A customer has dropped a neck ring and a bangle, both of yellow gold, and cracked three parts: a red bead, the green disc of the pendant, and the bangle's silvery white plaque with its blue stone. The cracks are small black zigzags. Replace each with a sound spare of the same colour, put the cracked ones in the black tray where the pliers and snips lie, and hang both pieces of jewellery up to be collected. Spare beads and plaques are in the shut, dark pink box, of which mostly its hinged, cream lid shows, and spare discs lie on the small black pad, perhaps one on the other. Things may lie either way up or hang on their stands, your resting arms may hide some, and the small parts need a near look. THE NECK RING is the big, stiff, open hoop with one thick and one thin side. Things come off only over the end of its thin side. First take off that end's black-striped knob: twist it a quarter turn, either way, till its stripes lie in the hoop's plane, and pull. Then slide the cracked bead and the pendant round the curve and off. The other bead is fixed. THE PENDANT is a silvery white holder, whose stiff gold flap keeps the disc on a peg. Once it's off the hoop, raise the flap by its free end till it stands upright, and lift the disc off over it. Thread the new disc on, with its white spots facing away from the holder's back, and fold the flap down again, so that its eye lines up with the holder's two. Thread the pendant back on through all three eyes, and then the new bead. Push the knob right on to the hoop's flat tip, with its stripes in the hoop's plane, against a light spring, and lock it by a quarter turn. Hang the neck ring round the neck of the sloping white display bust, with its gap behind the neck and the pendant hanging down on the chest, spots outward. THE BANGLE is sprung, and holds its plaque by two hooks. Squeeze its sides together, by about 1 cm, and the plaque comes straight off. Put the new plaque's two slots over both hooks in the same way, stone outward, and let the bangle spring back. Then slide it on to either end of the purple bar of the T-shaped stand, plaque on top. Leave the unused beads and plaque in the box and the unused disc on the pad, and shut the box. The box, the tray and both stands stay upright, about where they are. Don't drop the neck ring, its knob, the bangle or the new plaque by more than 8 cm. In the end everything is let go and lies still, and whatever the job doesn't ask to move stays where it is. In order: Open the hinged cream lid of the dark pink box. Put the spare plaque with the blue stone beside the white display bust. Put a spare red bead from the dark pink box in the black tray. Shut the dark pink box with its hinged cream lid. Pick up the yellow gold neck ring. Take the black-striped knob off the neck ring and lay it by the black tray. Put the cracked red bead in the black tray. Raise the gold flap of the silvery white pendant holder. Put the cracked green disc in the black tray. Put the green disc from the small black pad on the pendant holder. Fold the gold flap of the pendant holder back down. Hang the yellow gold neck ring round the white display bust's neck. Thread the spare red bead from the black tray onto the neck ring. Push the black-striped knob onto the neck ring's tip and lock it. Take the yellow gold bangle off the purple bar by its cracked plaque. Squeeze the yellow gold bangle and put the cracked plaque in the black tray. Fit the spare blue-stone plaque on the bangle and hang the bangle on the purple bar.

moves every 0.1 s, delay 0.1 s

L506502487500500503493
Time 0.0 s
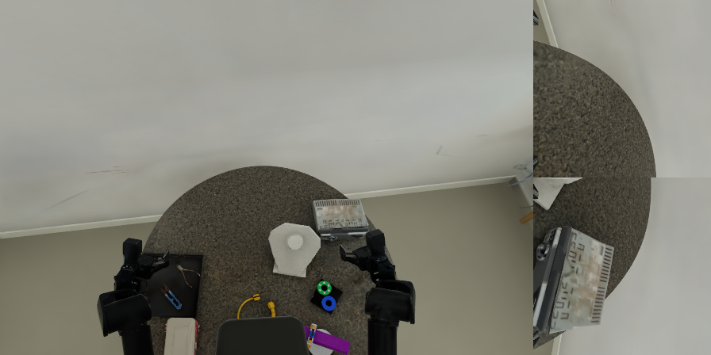C561 R577804361475558578595500530107e573771238 L408807356516560579598501480106e429772234

L513504473501500507493
L517508469500500507494
L517509467500500507491e494491458
L517507467501500508493e489487455
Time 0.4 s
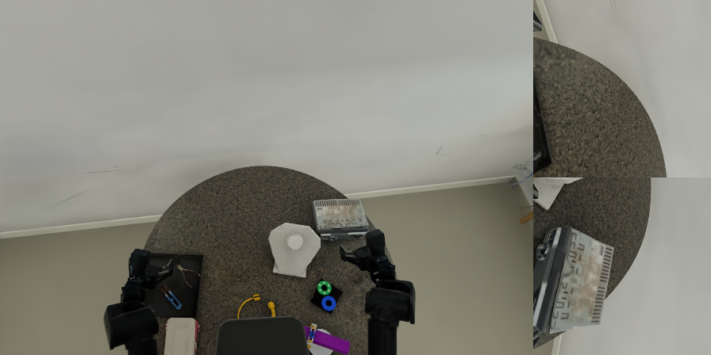C561 R577804361475558578595500530107e573771238 L412808347510559580598510481099e432771224

L516509466499501508494
L518508467499501506491
L518507466500501507492e495483462
L517508467500500507494e489481465
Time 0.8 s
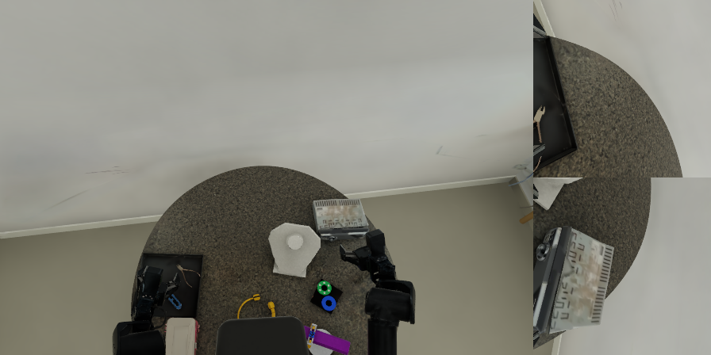C561 R577804361475558578595500530107e573771238 L418810335503559581596521481090e430767209

L517508466499501507491
L519507466500501507492
L517507468500501507494e490479472
L518509467500500506491e485477475
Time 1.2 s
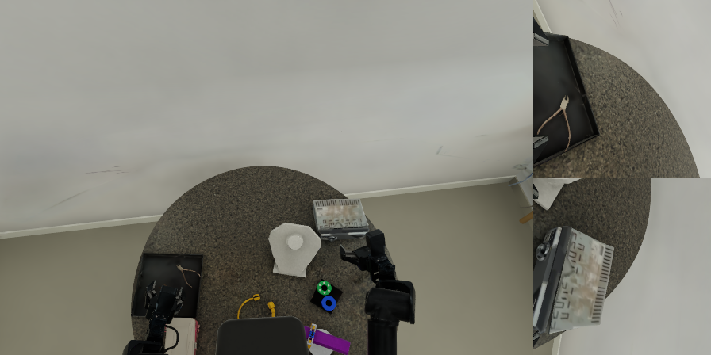C561 R577804361475558578595500530107e573771238 L423812323496558581593532482080e428759197

L518507465500501507492
L518508466499501506494
L517507467499501507491e491480482
L518507466500500507492e488480484
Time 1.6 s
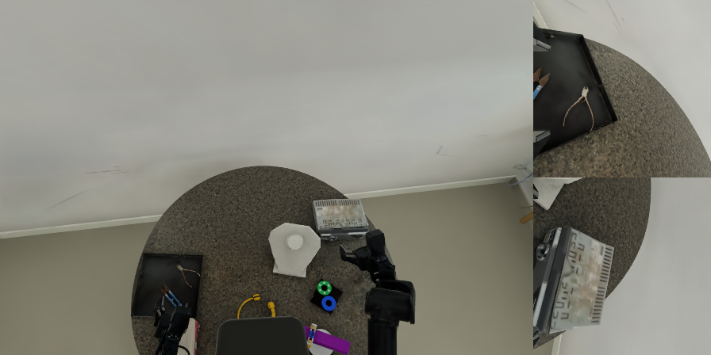C561 R577804361475558578595500530107e573771238 L429814311489556582589542483071e425751188

L519507468500501506494
L518508467499501507491
L517507467500500507492
L517508469500500506494e494487492
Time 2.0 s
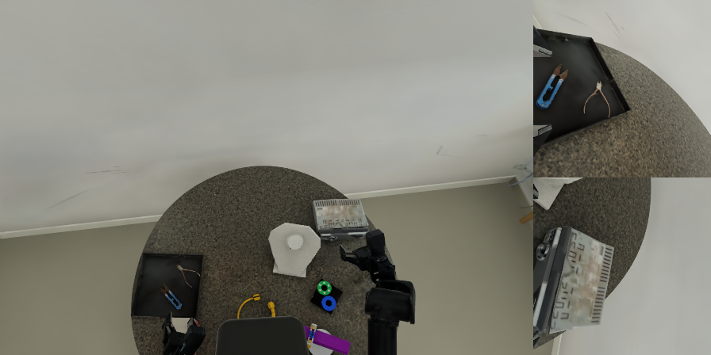C561 R577804361475558578595500530107e573771238 L434816299483553583584552484061e423745182

L511506480499500503500e490493498
L510504485499501502492
L508502485500501503492
L509504484500501503494
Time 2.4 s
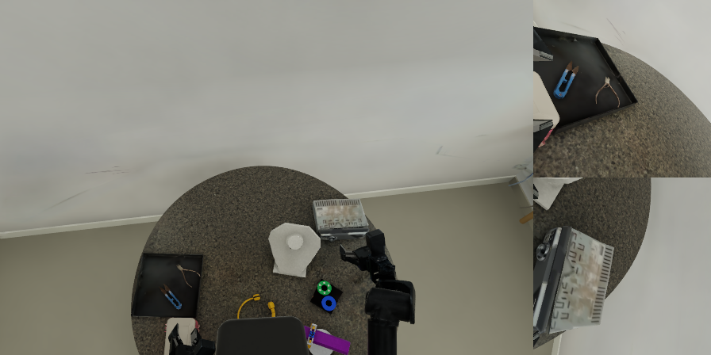C561 R577804361475558578595500530107e573771238 L438817291480552583581557484054e421741180

L507504487500500503500
L506503489
L505502491499500501500e493498501
L504501492e491499502
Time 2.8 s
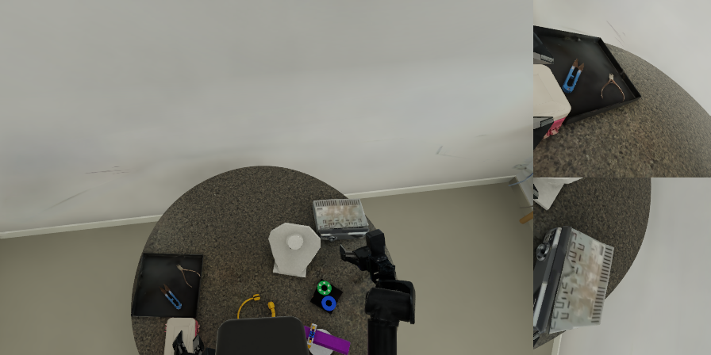C561 R577804361475558578595500530107e573771238 L440818286478551583579559484051e422740179

L504500495500501501500
L504501495501500502500
L504502493
L503501495
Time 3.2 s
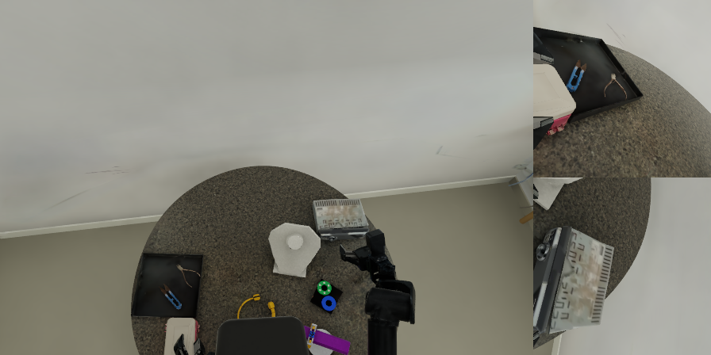C561 R577804361475558578595500530107e573771238 L441819284477551583577561484051e420739179

L501500498
hold
hold
L505514501
L510528502
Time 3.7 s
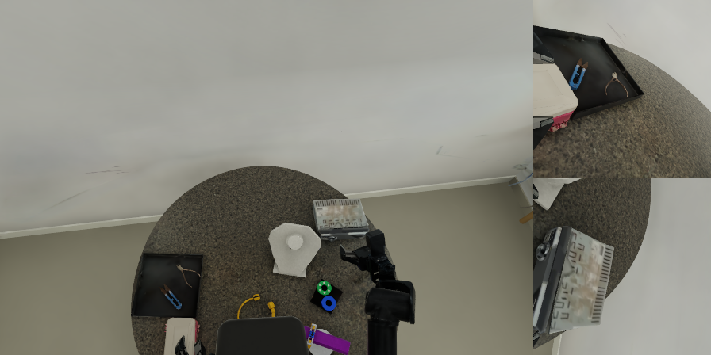C561 R577804361475558578595500530107e573771238 L442820283477551583577561484051e421740180

L508524502
L501522502
L496525501e494513513
L490517501e490508511
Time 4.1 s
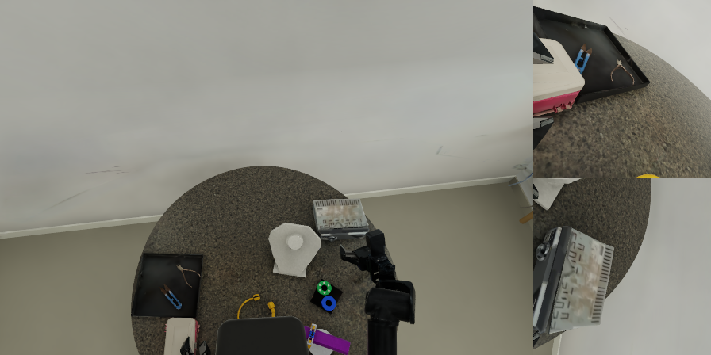C561 R577804361475558578595500530107e573771238 L444830283477551583578561484051e423745183

L489504502
L490492499
L492483498
L490473499498498498500
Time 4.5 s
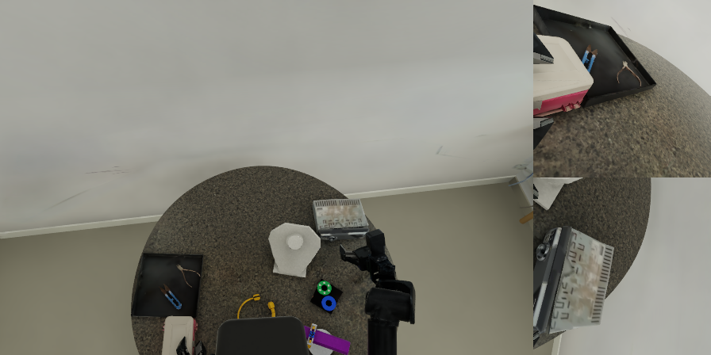C561 R577804361475558578595500530107e573771238 L441830284477551583577561484051e419745184

L486471499497497496500
L477467500495493492500
L471467499493490489500
L465470501493488488500
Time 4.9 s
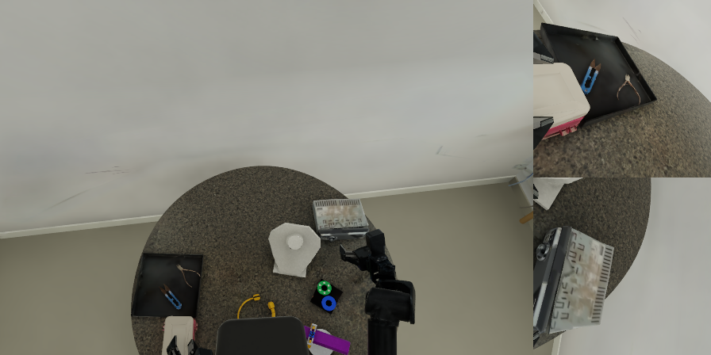C561 R577804361475558578595500530107e573771238 L434819284477558578584553486051e417737179

L463476500492488488500
L461481500492488489500
L460485501493489489500
L473491501497493494500
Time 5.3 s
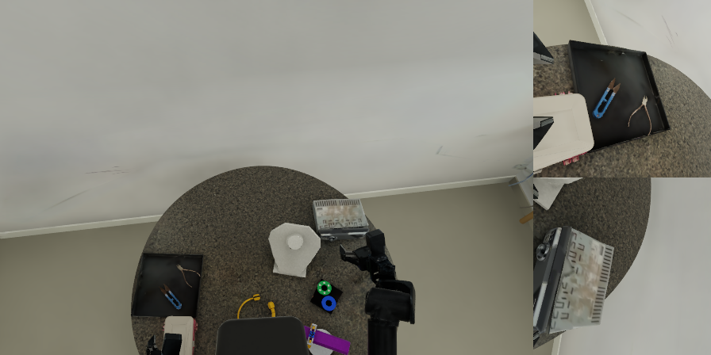C561 R577804361475558578595500530107e573771238 L422811283478572565594534494051e419732175

L479487503496494496500e496504503
L486485500492494492500e495512509
L489483503491499494500
L499491499490502494500
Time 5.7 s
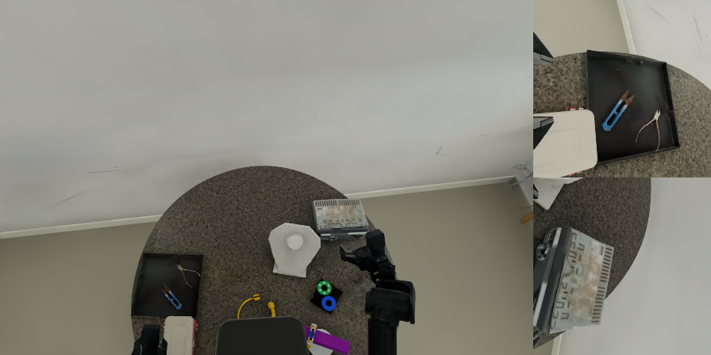C561 R577804361475558578595500530107e573771238 L415808281481582555597523499051e419734177

L509504494489506493500
L514515490489509492500
L514520487489510493491e472501514
L512518487490509494491e474499514
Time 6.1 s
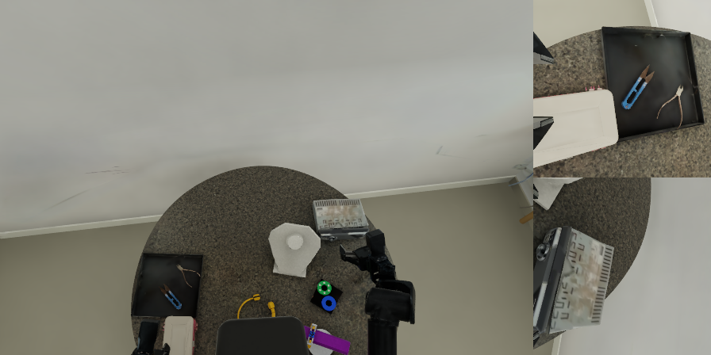C561 R577804361475558578595500530107e573771238 L420811277496591541599511487049e414740182

L509515490492507495494
L506508495496504497500
L505507496496503498492
L507507494496503497492
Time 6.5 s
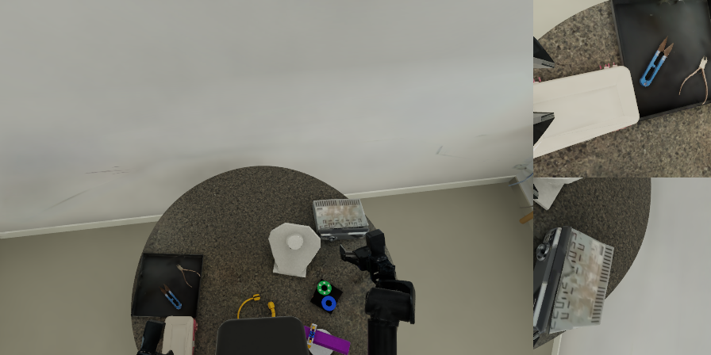C561 R577804361475558578595500530107e573771238 L423816274504595532597503478042e407740186

L506507495496503497494e485497509
L505506496497503498500e483496509
L500506497497503499500
L503505497497502498500
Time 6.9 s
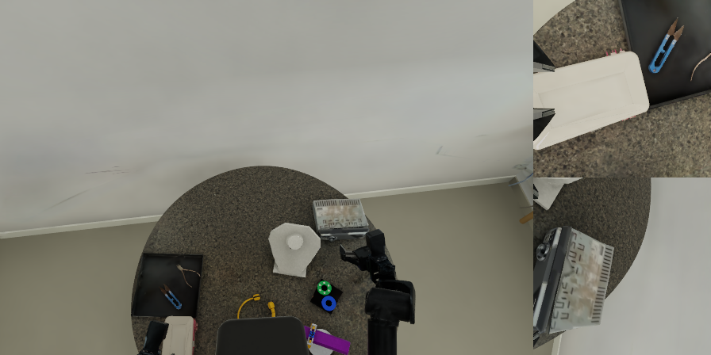C561 R577804361475558578595500530107e573771238 L425818272509596527597499474035e402739189

L504505497497502498500
L505504497498502498500e489497507
L503503497e488494506
L499502498
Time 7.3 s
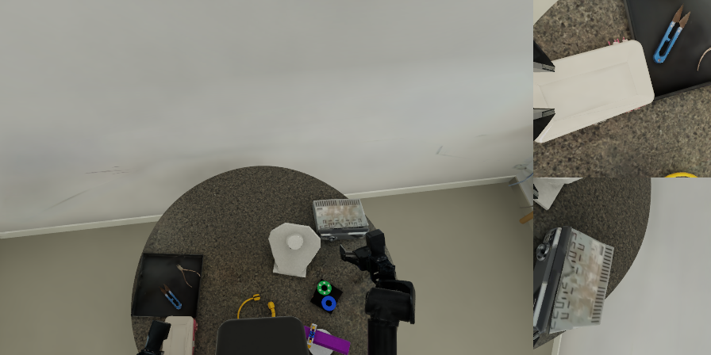C561 R577804361475558578595500530107e573771238 L427820271512596524596495472035e400739191

L500501498
hold
hold
L505502503505502505500
L509502508511503510500
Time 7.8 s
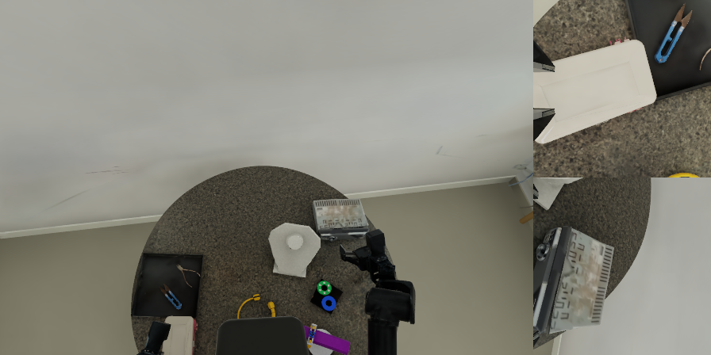C561 R577804361475558578595500530107e573771238 L426820271510596525596498471035e398738192

L517502505512504510500
L518503504511504510500
L518503504511504510505
L518503505512504510505
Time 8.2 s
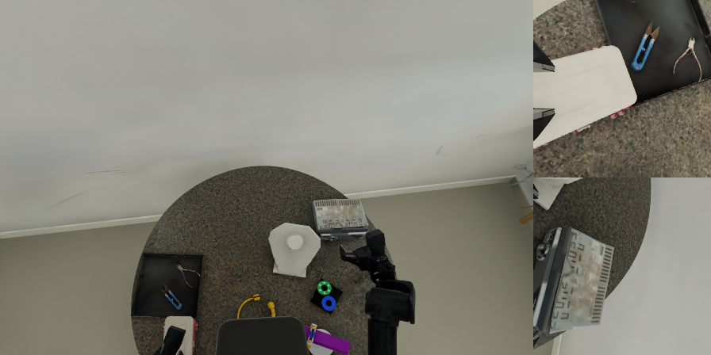C561 R577804361475558578595500530107e573771238 L430821275495590543593520469036e399736190

L518504505512504510507
L518504506512504510500
L517504507512503510505
L516504507512503510500
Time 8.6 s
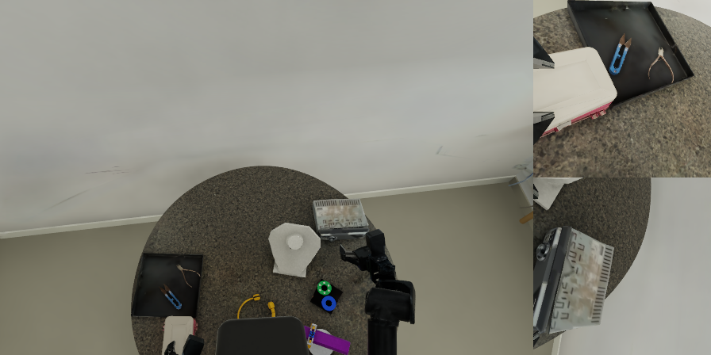C561 R577804361475558578595500530107e573771238 L435822279483579559586541470042e399738191

L517504508513504511500
L517503509514504511500
L517506508513504510505
L515509507512503510505
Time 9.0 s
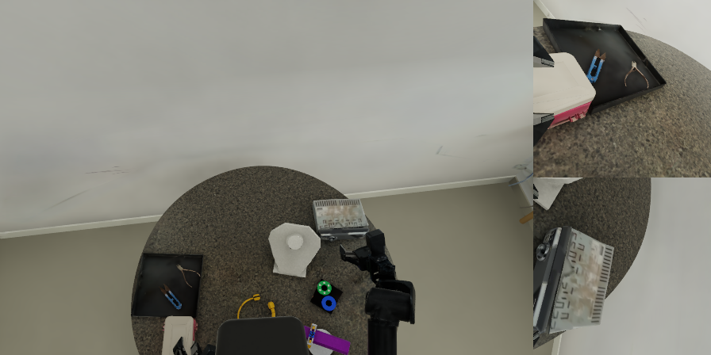C561 R577804361475558578595500530107e573771238 L440822282474562574577560477045e403744194

L510514506508502508500
L506517504505501505500
L500522503503501502500
L497527501
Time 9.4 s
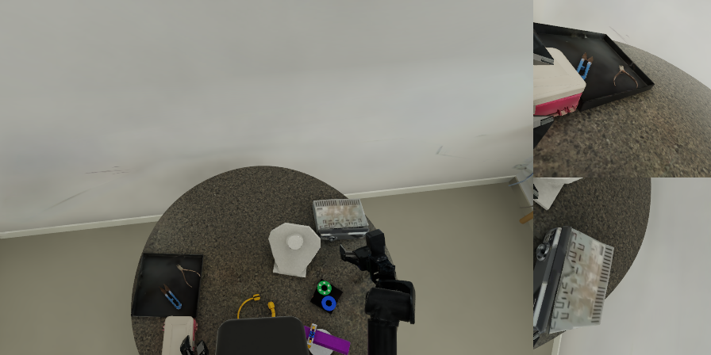C561 R577804361475558578595500530107e573771238 L443828284471550581570569482049e407750196

L494519501
L493508502
L492505499
L490505498
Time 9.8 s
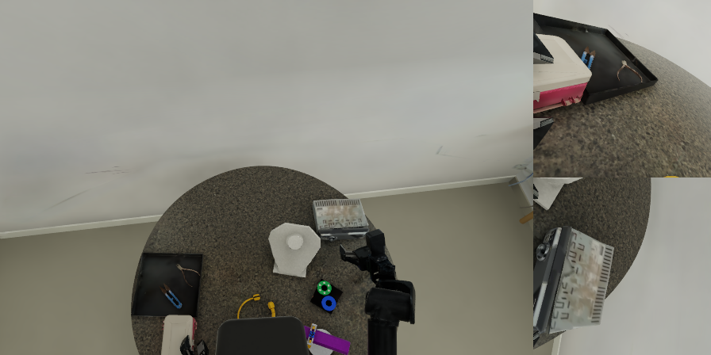C561 R577804361475558578595500530107e573771238 L442833285472549582570569483051e408751198

L493505497
L496505496
L498499496
L498494496
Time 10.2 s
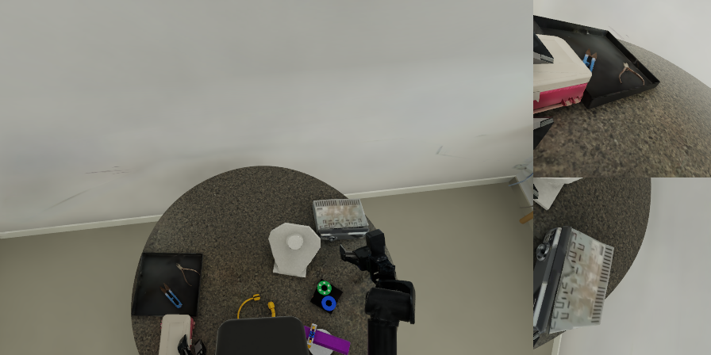C561 R577804361475558578595500530107e573771238 L440833285471549582570570483051e407751198

L498489498
L497485501500500499500
L494484501499500496500
L492483500499499495500
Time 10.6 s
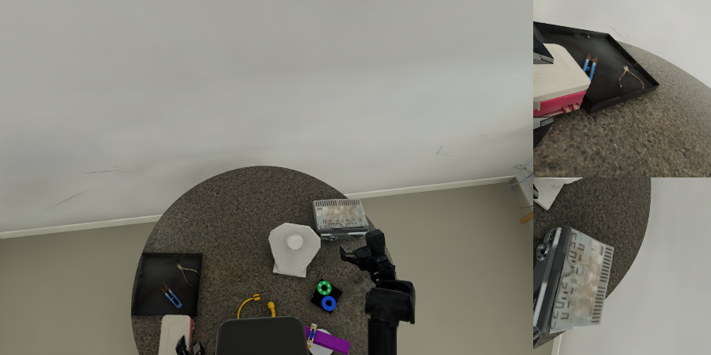C561 R577804361475558578595500530107e573771238 L439828284472551581571568481050e404748196

L490481501499499495500e488482492
L490480500498500493500
L492487500499500496500
L496495501
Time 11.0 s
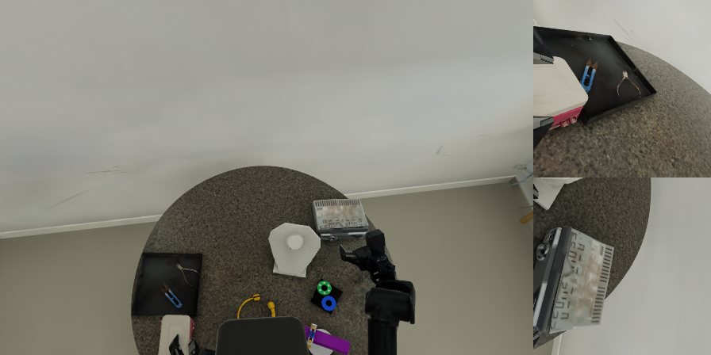C561 R577804361475558578595500530107e573771238 L436822284476555580576562480050e399742194

hold
hold
hold
L505505503499495505512
L509510506498490509512
